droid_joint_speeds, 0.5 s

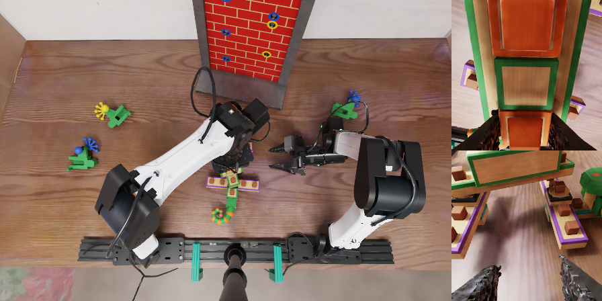R joints -5 106 45 -36 -71 -98, 262 -115 70, 4 94 -35, 100 -5 0, 43. L joints -47 103 86 -76 4 -61, 221 15 133, -6 -1 -100, 27 -96 -1, 30. Camera 0 21 873, 34 1 -94, 0 -100 -1

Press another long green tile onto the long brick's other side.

[0.00, 0.00, 0.00, 0.00, 0.00, 0.00, 0.53, -0.01, -0.03, -0.11, 0.06, -0.01, 0.19, 0.79]
